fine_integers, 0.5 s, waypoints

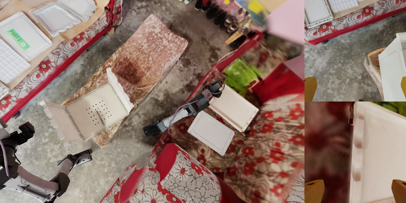R 99 -904 25, -14 -72 -68, -70 -41 58, 75. L 253 381 393, 65 9 -75, 14 -99 0, 94. Camera 78 -73 1180, 11 -23 -97, -36 -91 18
9864,-90351,2531,21170,-9601,2412,7494,25327,38106,39271,-28933,-2031,-10831,9400

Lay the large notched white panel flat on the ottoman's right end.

9025,-91561,3793,20653,-9441,2241,7556,25354,38108,39251,-28937,-2004,-10811,9400
